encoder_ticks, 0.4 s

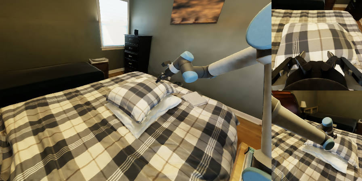R joints -211 -62 100 -159 -70 -30, 722 -183 289, 58 4 -81, 7 -100 0, 85. Camera 261 488 644, 65 -57 -51, -64 -77 5
-356,1340,3187,244,1250,1707,85

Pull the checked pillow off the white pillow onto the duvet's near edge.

-308,1575,2802,363,1241,1746,85
